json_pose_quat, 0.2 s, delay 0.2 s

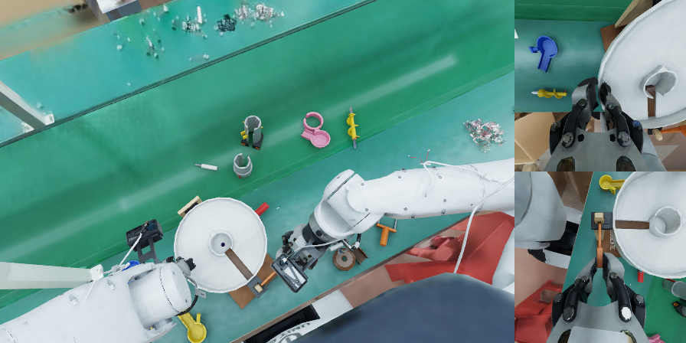R 217 -66 169, -18 62 -76, 96 28 1, 10. L 320 159 151, 25 -2 -97, 3 -100 3, 4. Camera 216 4 910, 29 -14 -95, -44 -90 0
{"right": {"position": [0.217, -0.066, 0.169], "rotation": [0.274, -0.561, -0.752, -0.211], "gripper": 0.010}, "left": {"position": [0.320, 0.159, 0.151], "rotation": [0.013, 0.992, 0.015, 0.128], "gripper": 0.004}}

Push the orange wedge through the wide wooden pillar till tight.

{"right": {"position": [0.213, -0.055, 0.169], "rotation": [0.275, -0.560, -0.753, -0.210], "gripper": 0.007}, "left": {"rotation": [0.013, 0.991, 0.015, 0.129], "gripper": 0.000}}
